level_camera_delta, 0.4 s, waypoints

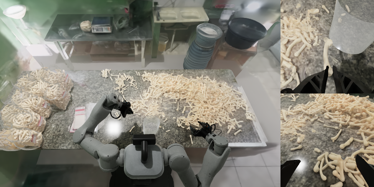R 424 1072 394, -31 58 76, 93 0 38, 82. L -66 1085 498, 59 81 -1, 4 -4 -100, 11. Camera 1285, 0 85 53, 100 0 0

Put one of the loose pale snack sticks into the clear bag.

L571423463507524541498
